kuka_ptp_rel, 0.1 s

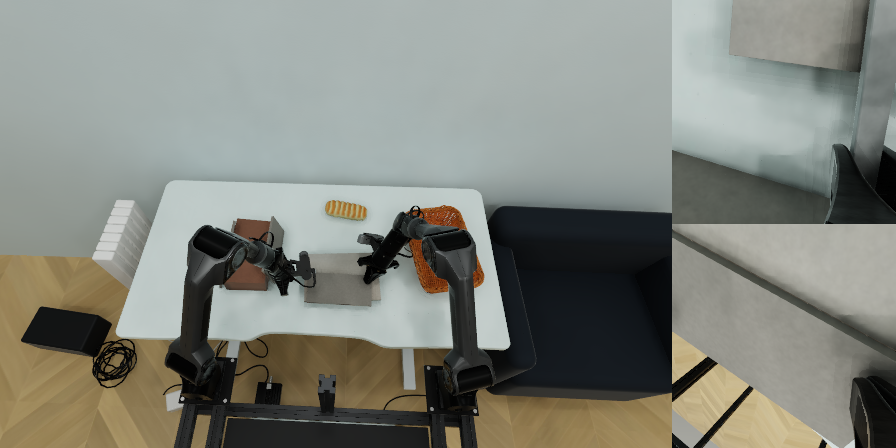R joints 14 137 -81 36 60 -29, 308 -103 59, -41 41 -82, 21 -83 -52, 0. L joints -25 124 -50 -5 5 57, 316 143 38, 22 -17 -96, -96 -20 -18, 14. Camera -159 -10 1138, 52 1 -85, 4 -100 1

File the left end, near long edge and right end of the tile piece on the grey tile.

L: PTP_REL {A1 -0.65, A2 -0.57, A3 1.54, A4 1.39, A5 -1.02, A6 -2.18}
L: GRIP(7.2)
